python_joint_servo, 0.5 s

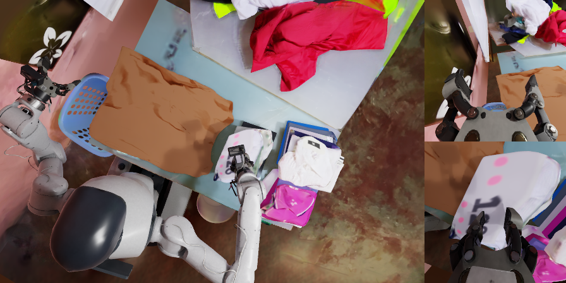R joints -53 24 51 -119 8 -17 49, 336 -408 179, 32 21 -92, 54 -84 0, 43. L joints 71 -63 -121 -131 35 -10 -76, 454 339 380, 92 -27 -27, -28 -96 -1, 121. Camera 489 -197 1419, -10 -5 -99, 35 -94 2
right.servo_j([-0.925, 0.424, 0.885, -2.080, 0.134, -0.301, 0.862])
right.gripper.move(0.043)
left.servo_j([1.237, -1.091, -2.110, -2.290, 0.605, -0.178, -1.332])
left.gripper.move(0.121)

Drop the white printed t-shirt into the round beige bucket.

right.servo_j([-0.943, 0.403, 0.862, -2.079, 0.099, -0.285, 0.832])
right.gripper.move(0.042)
